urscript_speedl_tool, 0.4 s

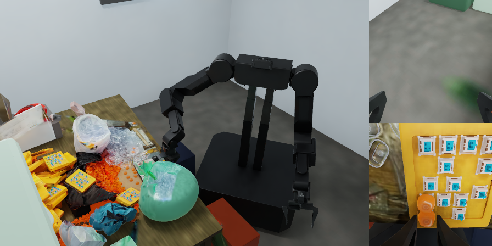R -75 1185 1328, 0 100 0, -55 0 84, 21. L 493 1144 905, -18 55 -82, -94 15 31, 99. Base. Camera 1222, 0 56 83, 100 0 0

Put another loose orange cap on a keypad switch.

speedl(in_tool([-0.009, 0.004, 0.002, -0.01, -0.04, 0.01]), a=5) # right
rq_move(180) # right
speedl(in_tool([0.000, 0.000, 0.000, 0.00, 0.00, 0.00]), a=5) # left
rq_move(2) # left
set_base([0.000, 0.000, 0.000])
